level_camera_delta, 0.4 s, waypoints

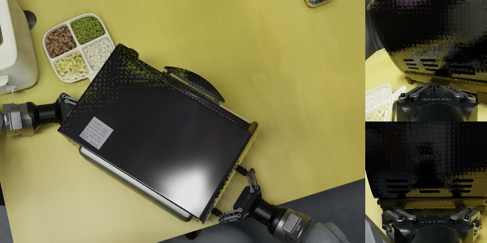R 72 1137 102, -79 31 52, 55 1 83, 102. L -188 1137 289, 93 30 22, 11 32 -94, 0. Camera 1146, 0 98 21, 100 0 0

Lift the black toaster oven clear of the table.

R498502500501499501500 L497504506499498499500
